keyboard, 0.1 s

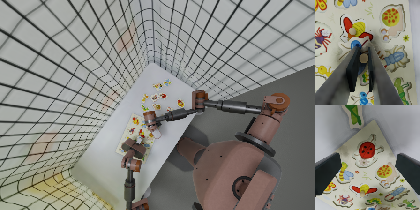R -25 1169 -6, 1 100 0, 54 -1 -84, 78. L -121 1163 -96, 18 93 31, 86 0 -50, 11. Camera 1213, 0 99 13, 100 0 0

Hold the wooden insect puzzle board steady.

R> d2 f6 L> a11 s23 q3 x11
